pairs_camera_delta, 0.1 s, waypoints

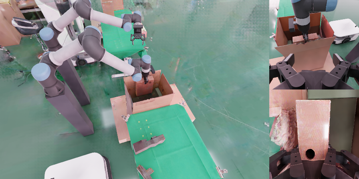R 101 -88 1343, 0 60 80, 27 77 -57, 43. L 33 -442 1300, 2 100 7, -100 3 -2, 85. Camera 1187, 0 -59 -80

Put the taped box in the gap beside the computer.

R: position x=+1 y=+9 z=+13 rotation rx=+0.0 ry=-0.2 rz=-0.1 grip=-40 | L: position x=+0 y=-1 z=-1 rotation rx=-0.2 ry=+0.1 rz=-0.1 grip=+1
